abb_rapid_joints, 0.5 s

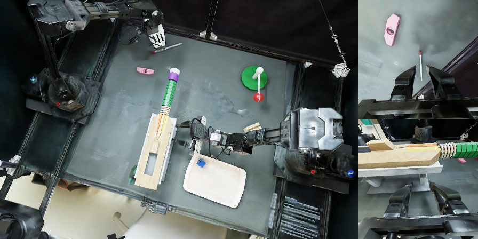R joints 6 24 44 7 -49 -2, -38 20 56, -2 94 -34, 100 2 -1, 44. L joints 50 21 11 1 59 -166, 317 192 46, 0 1 -100, 83 56 0, 28. Camera -204 -40 936, 24 7 -97, 26 -97 0
T_ROB_R: MoveAbsJ [6.3,23.7,44.3,7.5,-49.2,-2.5], vmax, fine, tool0;
T_ROB_R: g_MoveTo 44.3;
T_ROB_L: MoveAbsJ [49.8,20.6,10.7,0.7,58.6,-166.0], vmax, fine, tool0;
T_ROB_L: g_MoveTo 27.6;

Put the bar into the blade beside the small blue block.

T_ROB_R: MoveAbsJ [4.2,27.4,39.4,3.5,-48.1,-0.9], vmax, fine, tool0;
T_ROB_R: g_MoveTo 43.8;
T_ROB_L: MoveAbsJ [51.2,16.9,19.2,-1.6,48.0,-164.1], vmax, fine, tool0;
T_ROB_L: g_MoveTo 28.2;
